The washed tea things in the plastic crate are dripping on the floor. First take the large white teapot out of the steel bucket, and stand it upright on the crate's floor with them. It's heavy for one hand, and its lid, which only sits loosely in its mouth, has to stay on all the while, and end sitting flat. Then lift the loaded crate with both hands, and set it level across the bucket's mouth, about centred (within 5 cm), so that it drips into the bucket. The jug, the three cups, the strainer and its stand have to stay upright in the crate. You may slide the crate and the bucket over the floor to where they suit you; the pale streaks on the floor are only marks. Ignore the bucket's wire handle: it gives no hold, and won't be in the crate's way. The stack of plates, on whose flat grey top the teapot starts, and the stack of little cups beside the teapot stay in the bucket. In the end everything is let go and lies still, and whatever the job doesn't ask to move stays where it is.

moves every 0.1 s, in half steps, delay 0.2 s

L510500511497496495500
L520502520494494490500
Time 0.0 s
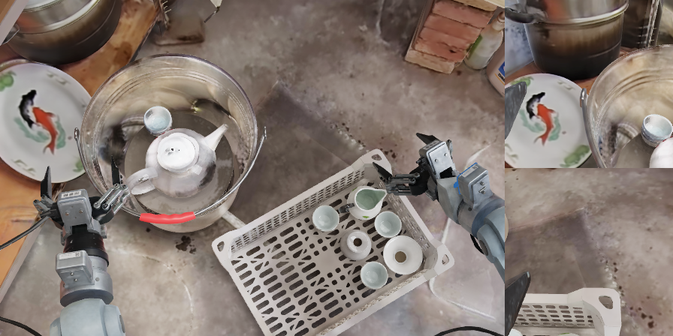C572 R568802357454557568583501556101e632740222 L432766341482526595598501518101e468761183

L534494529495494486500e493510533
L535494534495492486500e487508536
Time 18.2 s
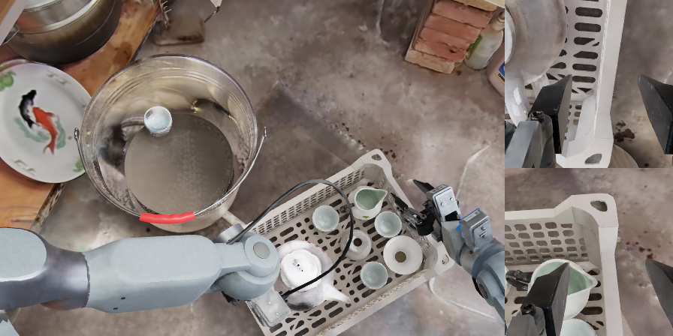C572 R577824343460561568586501550053e633736215 L500824293500600501418501443045e424701278

R502510492500500500493 L505514483500508500500
R504512491499500498495 L503516482502508501500
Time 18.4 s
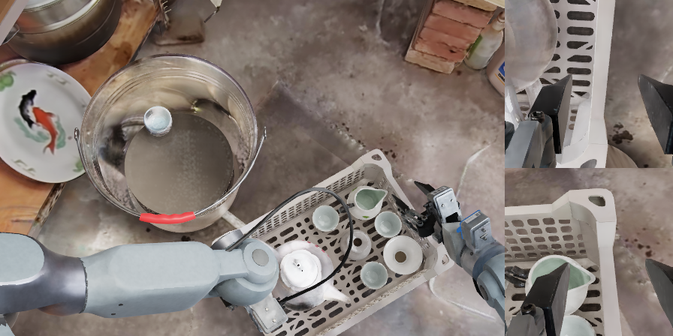C572 R578824342460561568587500550052e633736215 L499825291500600501417500445045e424702277

R504512493 L501518480501508502500
R502510492 L503518480499508502500
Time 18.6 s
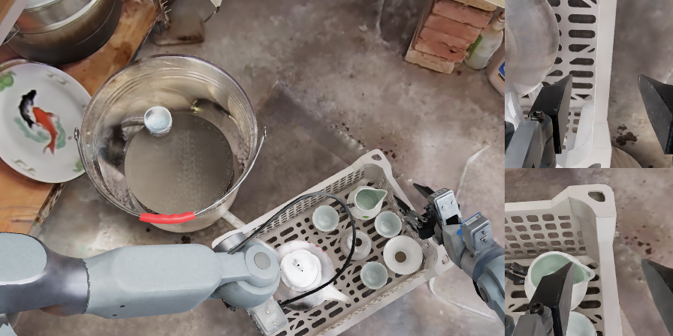C572 R578825341460561568587500550047e633736215 L500826291500600502415501447045e424703278

R502510494 L505514483499506502500
R501506496 L501510488e498516493
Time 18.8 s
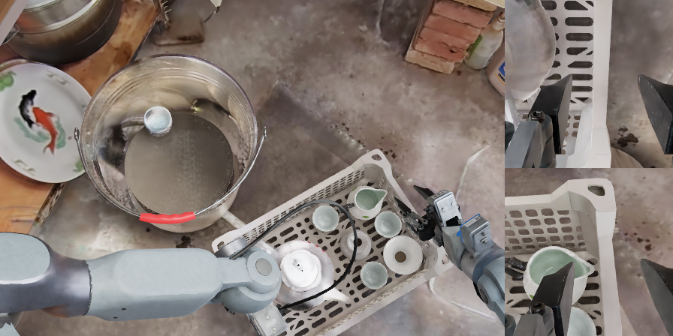C572 R579826341461562568587500550046e633736214 L500827290499600503414501449045e425703278

L500506492e496514491
L500506492
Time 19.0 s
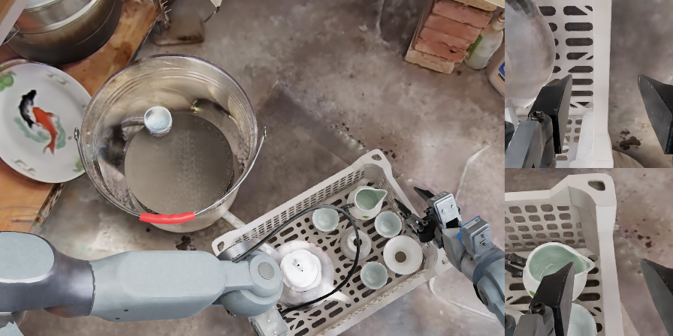C572 R579827340461562568587500550046e633736214 L500828289499600503413500450045e425704278

L500504494
L498504493
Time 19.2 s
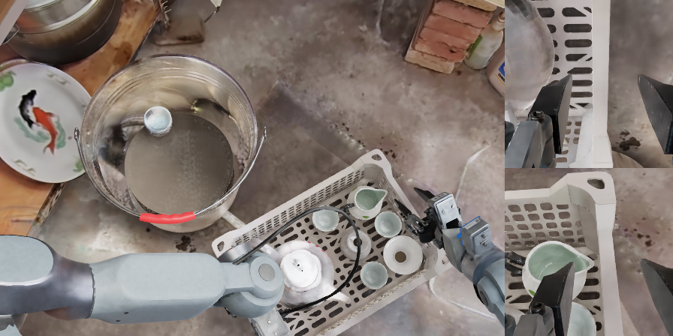C572 R579827340461562568587500550046e632736214 L500828289499600503413500450045e425705277

L500504494
L500504494
L500504494
L500504492
L500504492
L500504494
L500504494
L500504494
L503518495
L505534495
R499518502 L505548497
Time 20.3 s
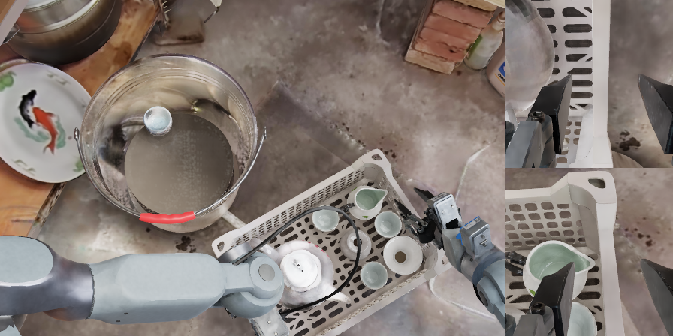C572 R579828340461562568587500550046e632736214 L500829289499600503413500450045e425706277

R499536502 L501554496
R500550500 L499548496e506540483
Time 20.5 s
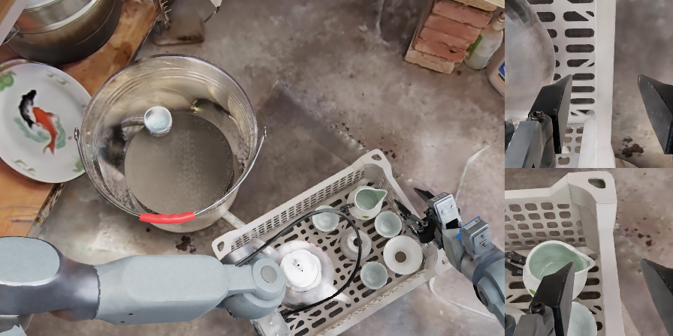C572 R579828340461562568587500550046e632736214 L501832288499600503413500450045e427708277

R500552500 L497542495e503538482
R502544501 L499534496
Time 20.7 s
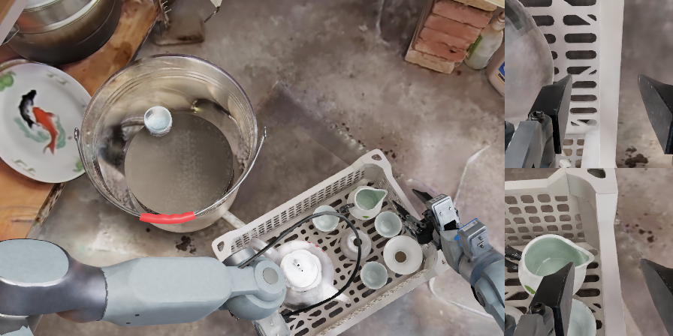C572 R579832340461562568586500550046e631738215 L501837288499600503413500451045e428712277

R502534501 L498528499
R500520500 L500518500
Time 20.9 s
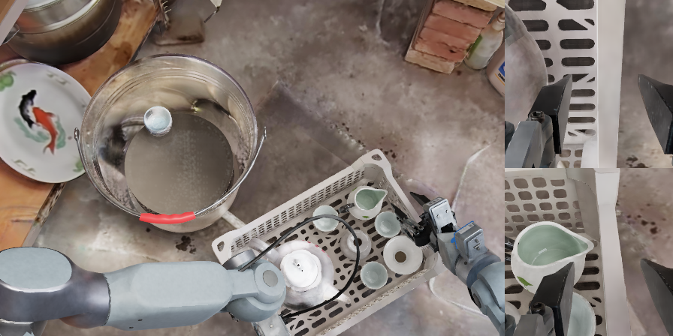C572 R579838340461562568587500550046e629740217 L501842288499600503413500450045e429715275

R498510499 L501510496
R498502501500500500460 L501506496500500500460e496512491
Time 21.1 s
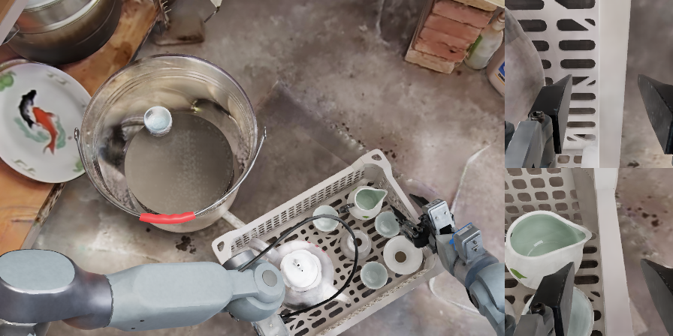C572 R579840340461562568587500550046e629741217 L501843288499600503413500450045e429716275

R499500504500500500460 L501504496500500500460e494510490
R499500504500500500466 L499502496498498499467
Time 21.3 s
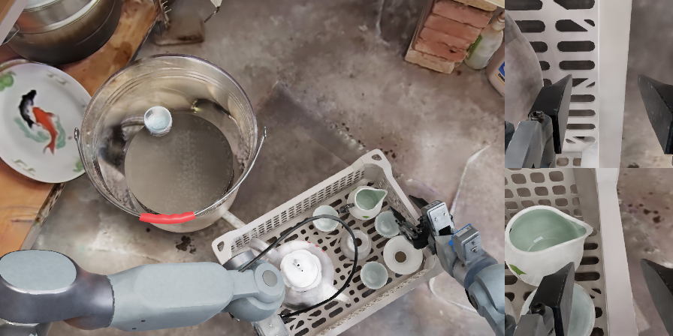C572 R579840340461562568587500550040e628741218 L501844288499600503413500450039e429717274

R498500501499500502486 L500500500500500500486
R496500501499500502488 L502500501501500498489
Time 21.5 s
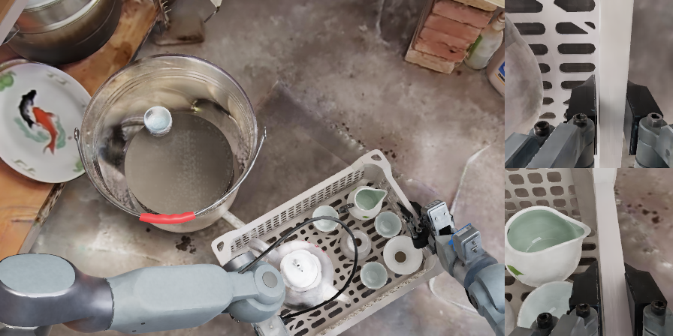C572 R579840340461562568587500550013e628741218 L501844288498600502413500450012e429718273

R498500501500500500488 L502500499501500498489
R498500501500500500488 L502500499500500500489
